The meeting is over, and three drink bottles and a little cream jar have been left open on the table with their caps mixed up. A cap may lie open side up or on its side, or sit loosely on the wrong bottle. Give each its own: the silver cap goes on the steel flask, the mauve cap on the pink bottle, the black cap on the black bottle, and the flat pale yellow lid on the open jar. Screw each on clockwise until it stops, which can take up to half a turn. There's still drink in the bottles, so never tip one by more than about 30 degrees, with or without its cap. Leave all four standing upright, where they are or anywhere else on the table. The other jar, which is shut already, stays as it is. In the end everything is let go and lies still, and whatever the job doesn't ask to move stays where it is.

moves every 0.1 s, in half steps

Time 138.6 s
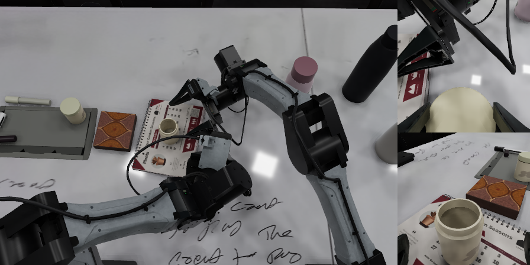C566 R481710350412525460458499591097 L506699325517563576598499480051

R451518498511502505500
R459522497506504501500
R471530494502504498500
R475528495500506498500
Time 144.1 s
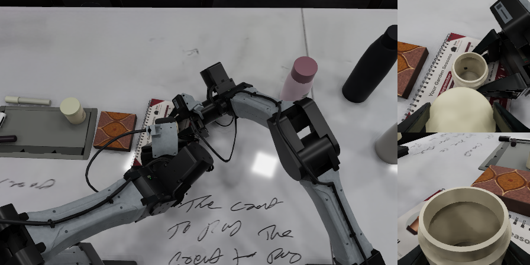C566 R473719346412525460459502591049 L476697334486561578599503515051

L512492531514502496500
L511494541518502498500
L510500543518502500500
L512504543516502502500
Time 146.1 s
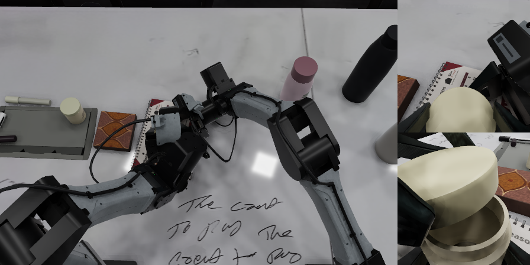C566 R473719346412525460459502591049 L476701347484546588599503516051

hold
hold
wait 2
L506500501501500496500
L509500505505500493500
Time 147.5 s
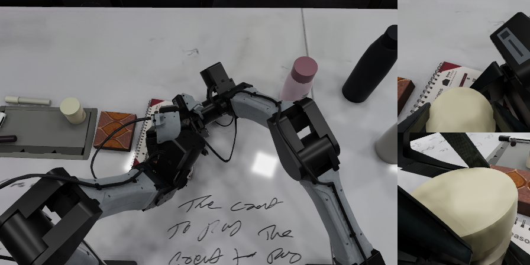C566 R473719346412526460459502591049 L476704350485546588599502516051

L498524496482502502500
L498524498478502501500
L500524500476500499500
L500522500475500497500
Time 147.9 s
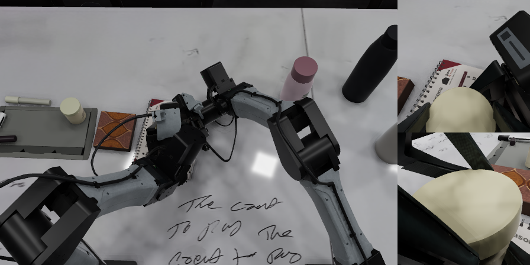C566 R473719346412526460459503591049 L476704350485550585599504516051

L502524498475504495500
R499498496 L502524498475506495500
R499498494 L501524496479522495500
R499498494 L501522494483536496500
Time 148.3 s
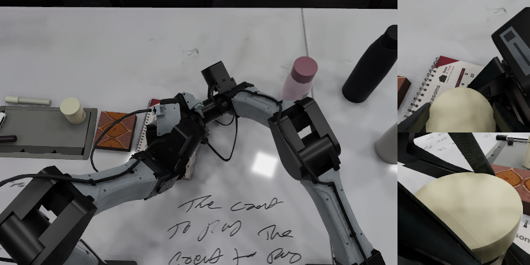C566 R474719347412526461460502592049 L476705351489556582599502511051

R497498492 L507518491488556498500
R497498492 L513516492492570501500
R497498492 L511518489493574505500
R497498492 L510520487493574507500
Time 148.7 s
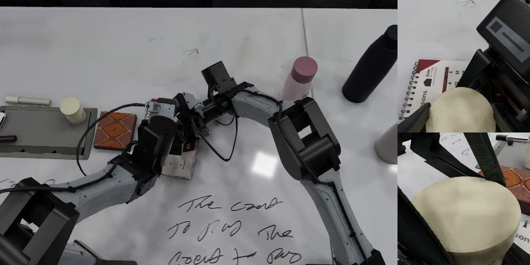C566 R474719347412526461460502592049 L477705351512558580599500486051

R497498492 L506516485493568507500
R497498492 L502516486495562507500
R497498492 L502514486497562506500
R497498492 L500514484497564506500
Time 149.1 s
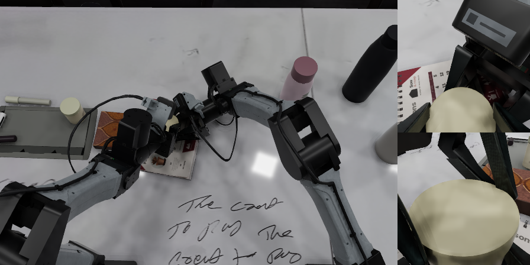C566 R474719347412526461460502592049 L478706351538559571588500452051

R497498494 L505526463491576505500
R499498494 L509536444482588504500
L509536440480590505500
L506536439478588503500
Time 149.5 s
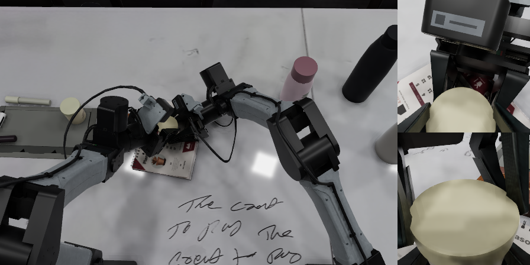C566 R473719345412525460459502591049 L478706348562560551564500423051

R502498504 L505534441478580501500
R503498506 L503528443480574501500
R503498506 L501524445480566499500
R501498506 L499522448480560499500
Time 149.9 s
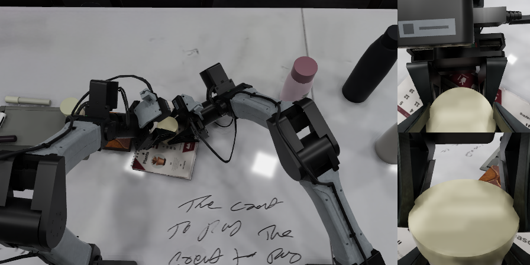C566 R473719345412525459458503591049 L478706347576560526533500406051

R501498506 L497518448480554499500
R501498506 L496516450480550501500
R501498506 L494514452482548502500
R501500506 L494512454482546502500
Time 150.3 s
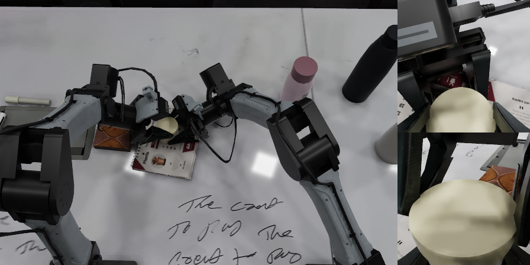C566 R473719345412525459458503591049 L478706346580560507508500400051

R503500506 L493510461484544502500
R501500506 L491510465484542502500
R501500506 L492510469486538502500
R501500506 L491508473488536504500
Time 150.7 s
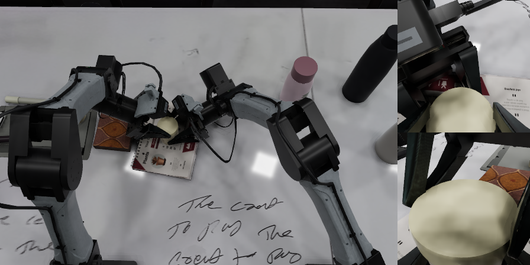C566 R473719345412525459458504591049 L478706346580560490488500401051

R501500506 L491508479490530503500
R501500506 L492510487494528503500
R501500504 L496512497498520502500
R501500504 L497512506502512502500
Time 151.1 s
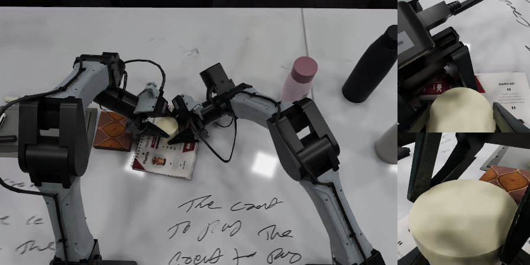C566 R473719345412525459459504591049 L478706346579559481476500403051

R501500504 L497514506502506504500
R501500504 L497514506501504504500
R502500504 L497514506
L497514506
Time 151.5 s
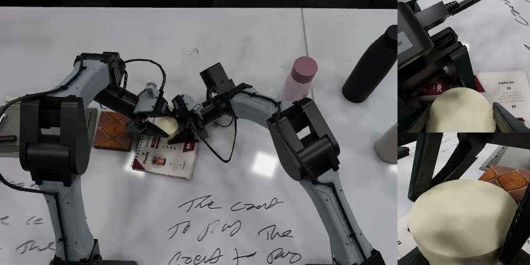C566 R473719345412525459459503591049 L478706346578559480475500403051

L497512504
L497514506
L497512504
L497510504
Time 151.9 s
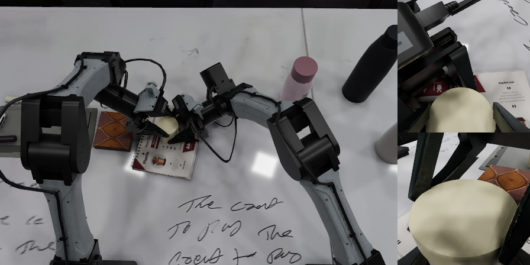C566 R473719345412525460459503591049 L478706346578559479474500403051

L496510502
L496510502
L496510502
L496510502
L496510502
L496510502
L496510502
L496510502
L496510502
L496504502
L496498502
L496498502499500504526
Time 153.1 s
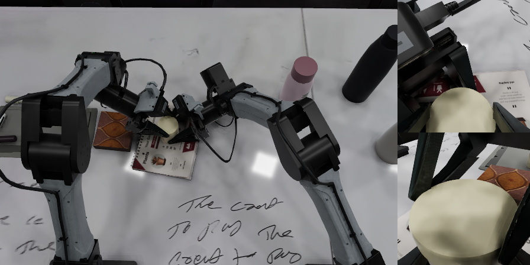C566 R473719345412525460459502591049 L478706346578560479473501404056

L496498502501498504526
L498494500498498500515
R494500497 L503492496
R493498495 L507490491494498497500
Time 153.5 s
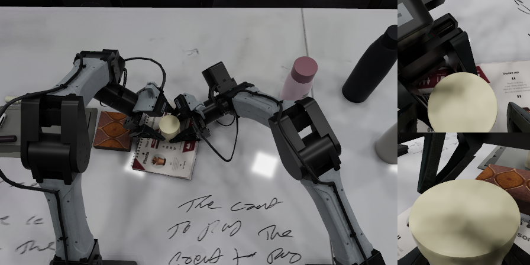C566 R474719346412526460459502591049 L476707348576562480473503404076

R493500495 L507488491494498497500
R494500497 L494478483488500498500
R494500497 L482468472482502498500
R494500497 L468460474482502498500
L461456477484502498500
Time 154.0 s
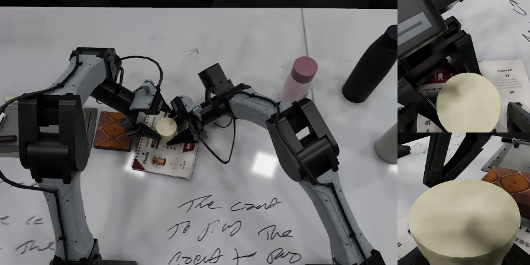C566 R472719344413525459458502591049 L473705348575563479473500404076

R507500509 L445460499504504512500
R509500509 L436468518521508526500
R507502507 L441462512540514543500
R507500507 L449450498553520554500
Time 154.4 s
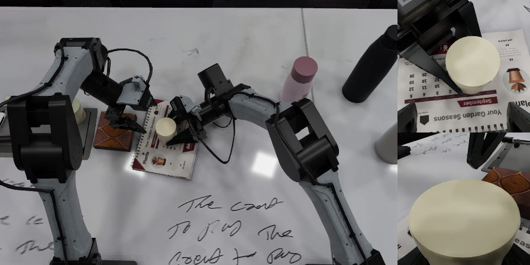C566 R472719344413525459458502591049 L465704351567572483471504404076

R507500505 L466436486562520561500
R505502505 L482434484567520564500
L501446478561502565500
L509458477554480562500
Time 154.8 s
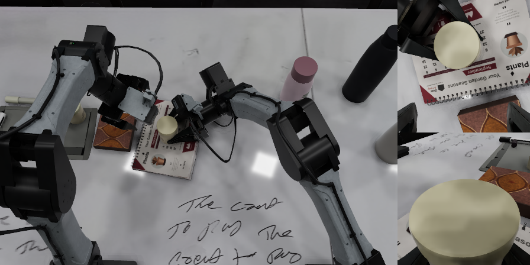C566 R473719345412525459459502591049 L462696349536593507456524413076

L511470472544450545500
L511468478540428529500
L510472487535410510500
L511474493536404497500
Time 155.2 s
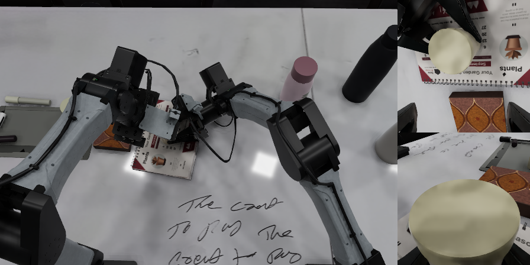C566 R473719345412525459459502591049 L466694342513595530475532409076

L514478496536400483495
L514478498537400473495
L516476500538402463500
L517474504539404457500
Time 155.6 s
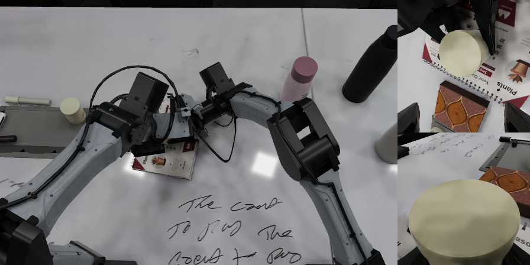C566 R473719345412525459459502591049 L469694340502589546518545413071

L519474506540408451500
L519474506542410446500
L519474508541412440500
L519474510542414436500
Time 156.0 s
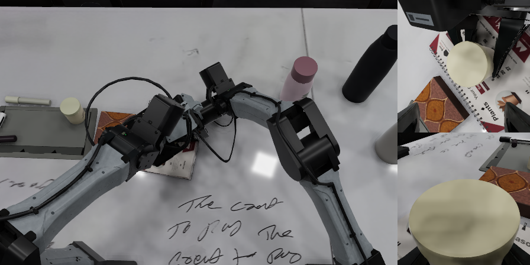C566 R473719345412525459459502591049 L472695339497582557554550432071

L518474512542416432500
L518474512543418430500
L518474514543422426500
L518472514545424424500
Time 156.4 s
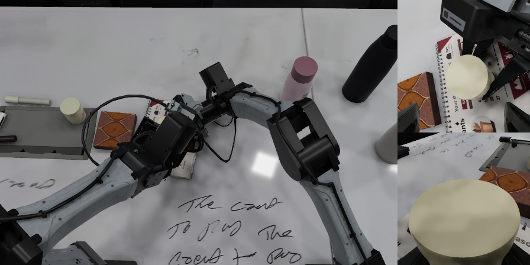C566 R473719345412525459459502591049 L475696339493572569588537471071

L514482512541430428500
L513494510536436433500
L508508513529448444500
L506518517522456453500
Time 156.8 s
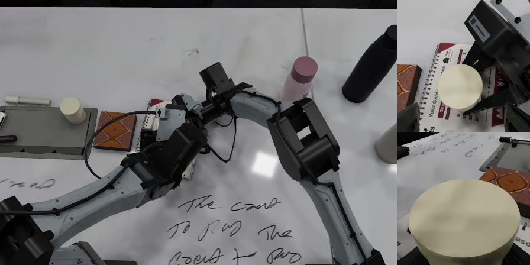C566 R473719345412525459459502591049 L477698341491564576599513501071

L498512512516470470500
L497504506512482482500
L496494502509490491500
L496492501507494495500
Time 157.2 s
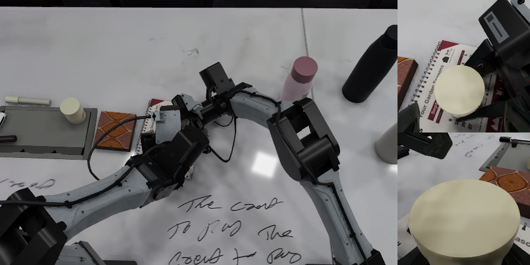C566 R473719345412525459459502591049 L477700342489562577599505511071

L496494499506496497500
L496494499506498497500
L498494498
L498494498
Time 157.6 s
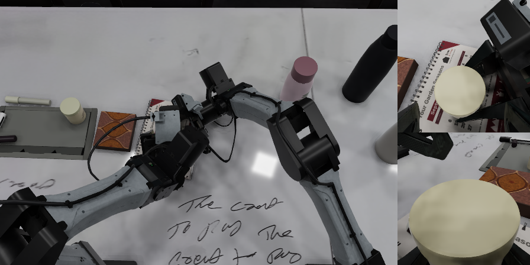C566 R473719345412525459459502591049 L477701342488562578599504512071

L498494498
L500492498
L500492498
L500492500
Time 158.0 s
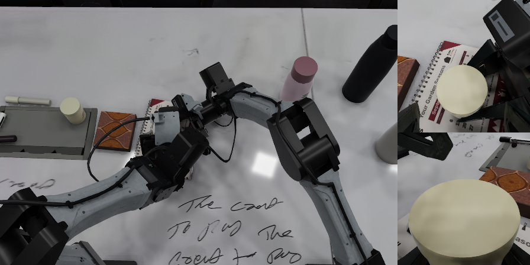C566 R473719345412525459459502591049 L476701342488561578599504512071

L500492500
L500494500
hold
hold
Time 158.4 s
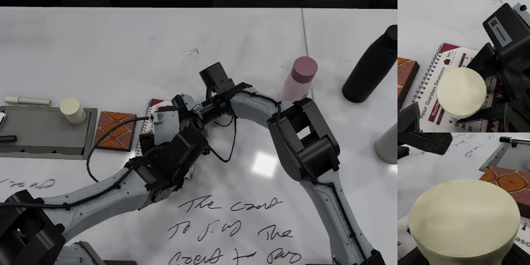C566 R473719345412525459459502591049 L477700342488560579599503512071

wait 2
L504504512500504498500
L507506523502510498500
L504516532502514498500
L499526536498516500500
